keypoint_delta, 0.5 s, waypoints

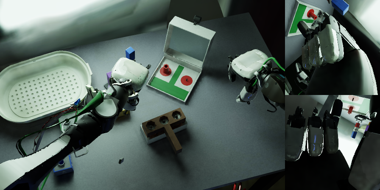R 283 910 543, -56 83 -5, 22 8 -97, 51, tips 41 111 70, 45 35 76, 24 75 5, 38 73 -10, 51 70 -25. L -28 898 514, 43 91 0, 28 -13 95, 42, tips 34 -103 76, 36 -35 79, 22 -73 12, 37 -72 -1, 51 -71 -14. Camera 1008, 0 87 50, 100 0 0

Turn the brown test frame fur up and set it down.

R498502497497498503500498495t500500500i500501500r500500500 L507515451512479541556475513t500499500i500501500
